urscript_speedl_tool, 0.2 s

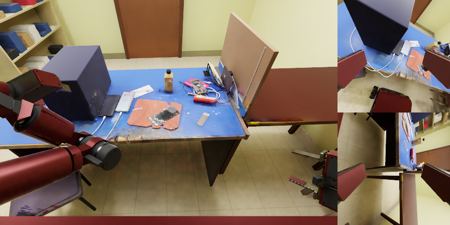R 413 512 245, -54 48 69, -1 -82 57, 92. L -381 329 406, 0 68 73, 90 -32 30, 92. Base. Camera 605, -1 71 70, 100 2 0

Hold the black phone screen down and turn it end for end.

speedl(in_tool([-0.028, 0.082, 0.042, 0.14, 0.26, -1.58]), a=5) # right
rq_move(1) # right
speedl(in_tool([0.000, 0.000, 0.000, 0.00, 0.00, 0.00]), a=5) # left
rq_move(1) # left
set_base([0.000, 0.000, 0.00])
